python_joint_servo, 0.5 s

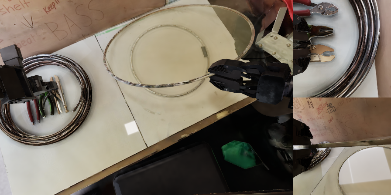R joints 60 -49 -50 -155 -176 0 -37, 328 -194 282, 63 60 -49, -60 -2 -80, 7. L joints -69 44 -66 -61 105 65 35, 557 333 38, 26 0 -97, 0 -100 0, 16. Camera 212 40 764, 23 -8 -97, -35 -94 -1
right.servo_j([1.051, -0.862, -0.878, -2.712, -3.069, -0.002, -0.649])
right.gripper.move(0.007)
left.servo_j([-1.202, 0.767, -1.159, -1.063, 1.837, 1.140, 0.614])
left.gripper.move(0.016)

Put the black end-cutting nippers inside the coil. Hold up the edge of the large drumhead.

right.servo_j([0.313, -0.856, -0.596, -2.691, -3.131, -0.334, -1.140])
right.gripper.move(0.000)
left.servo_j([-1.200, 0.762, -1.162, -1.057, 1.828, 1.134, 0.603])
left.gripper.move(0.000)
